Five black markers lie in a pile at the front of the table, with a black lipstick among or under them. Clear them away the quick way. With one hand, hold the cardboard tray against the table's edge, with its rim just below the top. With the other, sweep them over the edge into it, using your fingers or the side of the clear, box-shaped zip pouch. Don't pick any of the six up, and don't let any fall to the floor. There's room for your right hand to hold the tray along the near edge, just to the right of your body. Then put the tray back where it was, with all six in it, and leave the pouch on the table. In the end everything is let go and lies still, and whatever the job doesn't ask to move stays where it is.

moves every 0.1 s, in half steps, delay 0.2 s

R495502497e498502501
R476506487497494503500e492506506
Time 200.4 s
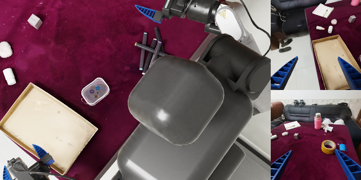C580 R505808384412527539540500592102e596793298 L409813253450561562579503562102e498801192

R447508471491488505500e484514516
R419512453487482506500e475520523
R395512434485476507500e466524528
R377512416484470509500e459526535
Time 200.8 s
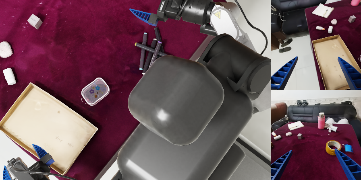C580 R496810379409527531534506594102e593795301 L409813253450561562579503562102e498801192

R364508395484466509500e451526538
R357504370484460506500e444526542
R357500346486454502500e436526546
R366496328489450499500e431522548
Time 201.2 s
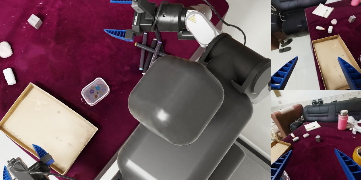C580 R470813358403525506511519598102e584800308 L409813253450561562579503562102e498801192

R380496311493448495500e426518549
R402498300498446491500e422512547
R426504293505446491500e421506546
R451516298512446487500e421500546
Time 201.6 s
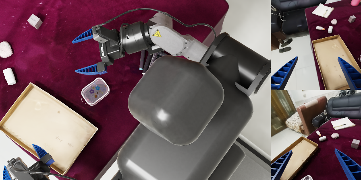C580 R446813321409529470477525594102e569803317 L409813253450561562579503562102e498801192

R478530307520448483500e420494544
R498540327528452484500e420488541
R517552350532454486500e423484539
R530564378538460486500e427480535
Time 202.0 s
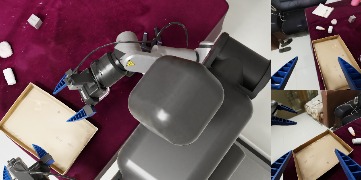C580 R440819283429544446448518584102e554803325 L409813253450561562579503562102e498801192

R539574410541464486500e432476531
R541576437543468490500e437474527
R537578466543476492500e442474525
R534572484540478495500e451474523
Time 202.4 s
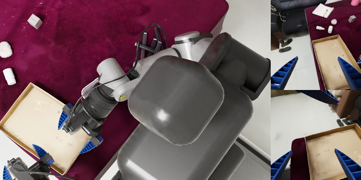C580 R447834263448566446430503571102e540799332 L409813253450561562579503562102e498801192

R529566504537482498500e459476519
R521554516534486500500e464478517
R515544518528490500500e471480512
R509530516521494500500e478486508
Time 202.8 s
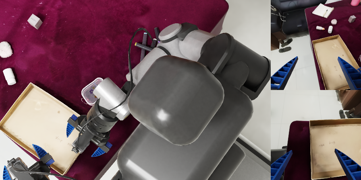C580 R453847262456580459421487560102e531794335 L409813253450561562579503562102e498801192

R505518512511496501500e488492505
R501506504e495496504
R498502504
hold
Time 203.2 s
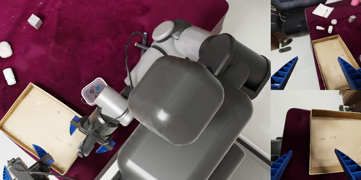C580 R454851264457583466420481556102e528792336 L409813253450561562579503562102e498801192

hold
hold
R499512496500500500460
R498524491500500500460
R497540484500500500460
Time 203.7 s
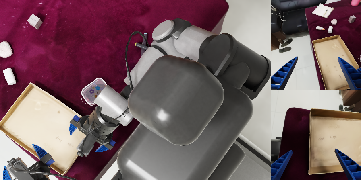C580 R454852265456583466420481556089e528792336 L409813253450561562579503562102e498801192

R496550483500500500474
R500554487502500499477e491502486
R502550493502500499487e492498494
R499536498501498502494
